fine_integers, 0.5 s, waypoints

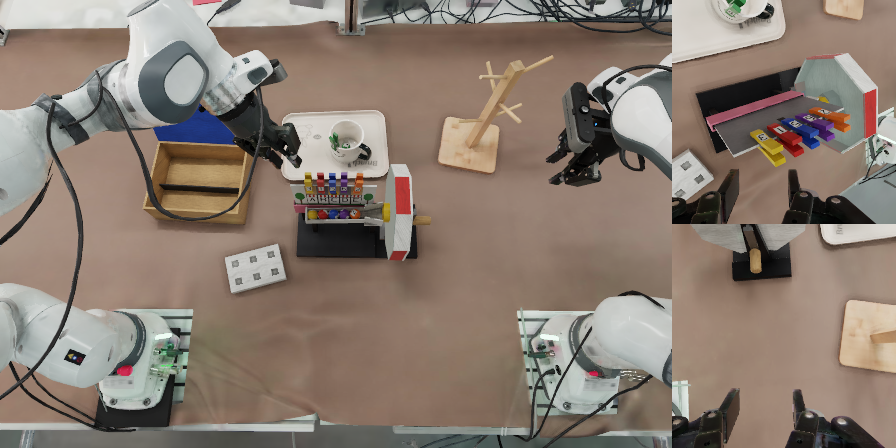R 328 -409 304, -5 22 -97, 99 -8 -7, 45. L 332 135 330, -23 -44 -87, -18 -86 48, 41. Camera -43 27 1046, 32 1 -95, 0 -100 -1
32837,-40894,30446,-21680,-19836,-1691,4538,33210,13529,33028,26240,-3177,-2534,4141

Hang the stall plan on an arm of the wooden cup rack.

32835,-40896,30440,-21682,-19831,-1686,4503,32395,14393,30362,22156,-9987,1139,4159
